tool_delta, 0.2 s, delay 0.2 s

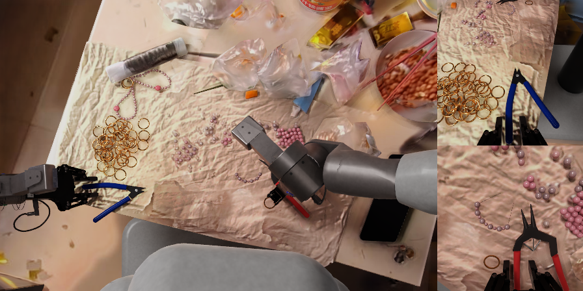R 133 1255 141, 0 100 -1, 76 0 66, 26. L -256 1259 145, 81 57 9, 11 0 -99, 24. Camera 1277, 0 98 18, 100 0 0

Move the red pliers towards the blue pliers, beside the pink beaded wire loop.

R501497509500500500488 L500500500500500500501
